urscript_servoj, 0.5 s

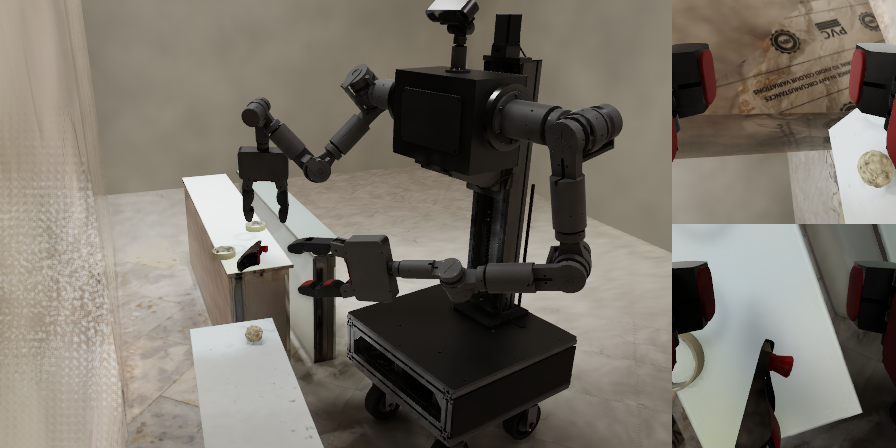R joints 137 -82 112 91 -35 -134 -104, 319 -724 615, -12 -22 -97, -84 54 -3, 106. L joints -80 -86 148 -86 64 -3 29, 489 -150 664, 46 -86 -20, -12 17 -98, 106. Torso joints 395. Base. Camera 1226 1207 1357, -50 -79 -34, -85 53 0
servoj([2.3881, -1.4252, 1.9462, 1.5932, -0.6153, -2.3308, -1.8094]) # right
rq_move(0) # right
servoj([-1.3905, -1.4939, 2.5809, -1.5033, 1.1220, -0.0489, 0.5009]) # left
rq_move(0) # left
set_torso([0.395])
set_base([0.000, 0.000, 0.0000])

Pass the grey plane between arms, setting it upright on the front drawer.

set_base([0.024, 0.008, 0.0117])
